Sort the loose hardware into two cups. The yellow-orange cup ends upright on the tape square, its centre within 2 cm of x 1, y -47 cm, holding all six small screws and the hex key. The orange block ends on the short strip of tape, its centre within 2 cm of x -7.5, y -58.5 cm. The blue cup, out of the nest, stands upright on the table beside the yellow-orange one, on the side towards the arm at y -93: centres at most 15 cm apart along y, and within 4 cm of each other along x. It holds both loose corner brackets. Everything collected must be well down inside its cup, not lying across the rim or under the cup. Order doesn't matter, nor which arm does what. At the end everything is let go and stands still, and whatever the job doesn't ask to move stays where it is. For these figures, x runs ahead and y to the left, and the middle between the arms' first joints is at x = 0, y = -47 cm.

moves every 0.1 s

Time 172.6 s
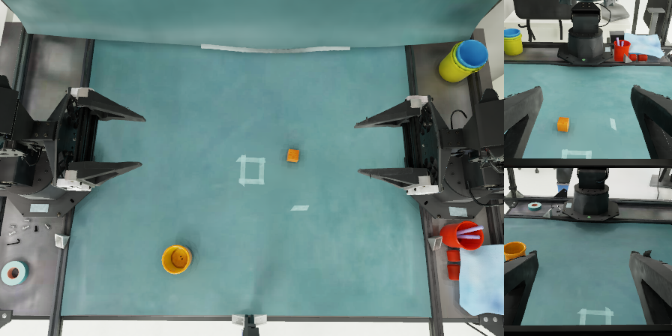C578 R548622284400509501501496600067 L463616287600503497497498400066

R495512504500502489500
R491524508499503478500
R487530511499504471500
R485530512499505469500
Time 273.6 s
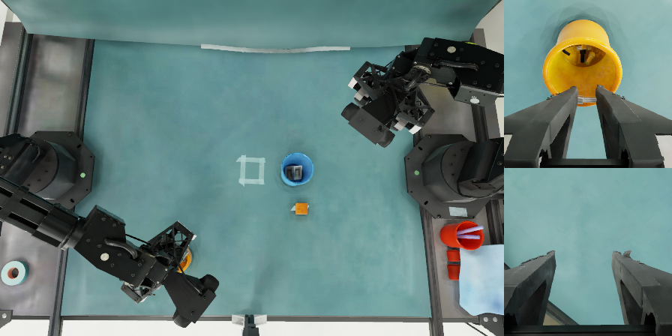C578 R570658311501600499426502567041 L463676241498600500436499423012

L506529499
L501519500
L499510502
L498504502
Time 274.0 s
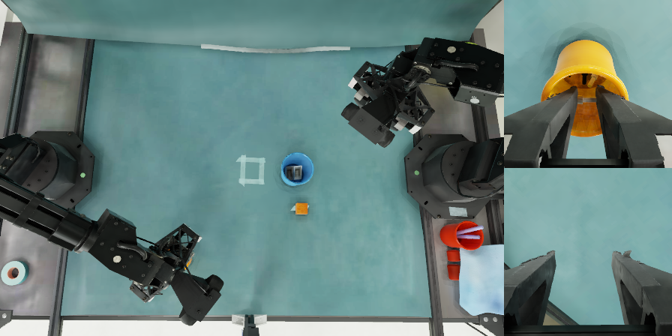C578 R570658311501600499426502567041 L464681240499600500436499423012

L498503503
L498503502
L498502502
L498502502
L498502502
L499501502
L500501502501500501514
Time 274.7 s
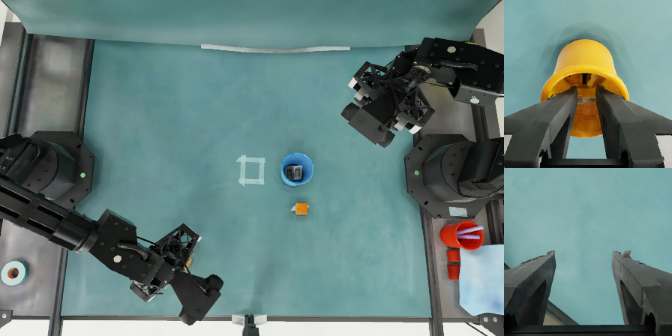C578 R570658311501600499426502567041 L464682241499600500436499423013

L501500502501501501506
hold
hold
L501492501
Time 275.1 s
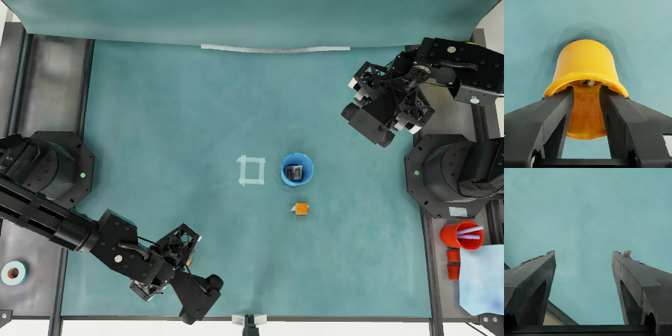C578 R570658311501600499426502567041 L464682241498600500436499424018

L502484500
L503477499500500499514
L505471498499500498514
L505475498498500497540
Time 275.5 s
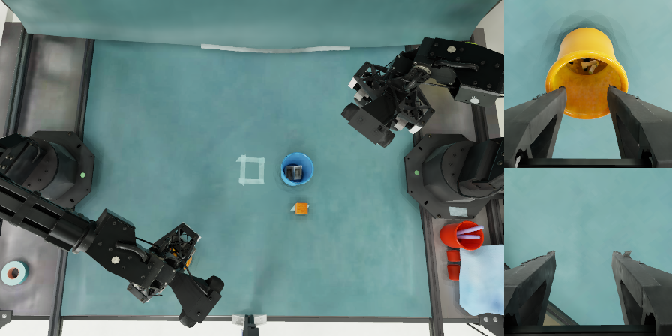C578 R570658311501600499426502567041 L464677241496600502436499424036

L503482498498499498536
L503491498499500498524
L503496499499500498507
L503500498
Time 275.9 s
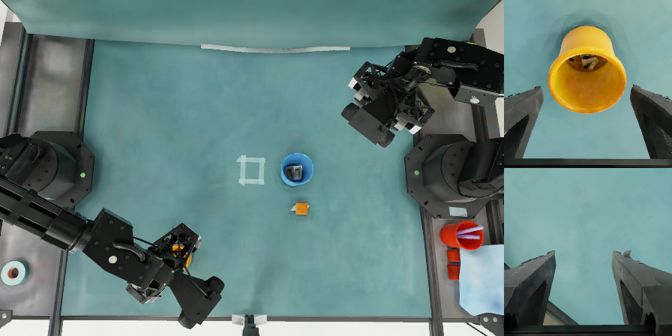C578 R570658311501600499426502567041 L464675241496600501436499424065

L503502498
L501502499
hold
L499502501
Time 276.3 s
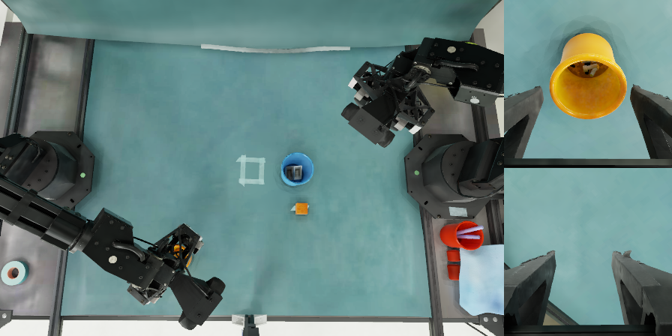C578 R570658311501600499426502567041 L465675240498600500436499424065

L499501501
L498501501
L498501501
L498501501
L498501501
L497508500
L498515500
L497520501
L497521501
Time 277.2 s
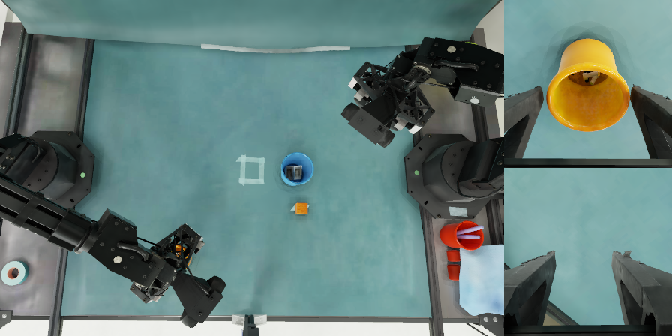C578 R570658311501600499426502567041 L465680240498600500436499424065

L497513501
L497507501
L497503501500500501460
L498502501500500500460
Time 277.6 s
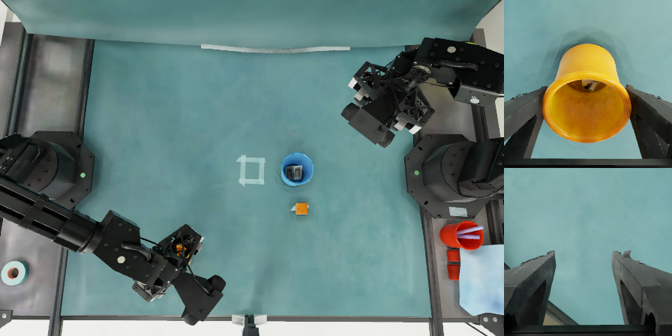C578 R570658311501600499426502567041 L465682240498600500436499424055

L498502501500500500460
L498501501500500500460
L498502501501500500460
L500488503501501500490
